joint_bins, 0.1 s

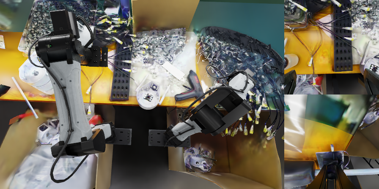R joints -48 101 67 -60 -1 21, 196 -363 51, -4 6 -100, -93 -36 2, 13. L joints 12 76 97 -84 6 10, 271 189 305, 45 -1 -89, 0 -100 1, 98. Camera -39 -12 829, 31 1 -95, 4 -100 0

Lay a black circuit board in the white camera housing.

136 122 132 117 128 128 0 128 128 128 128 128 128 255
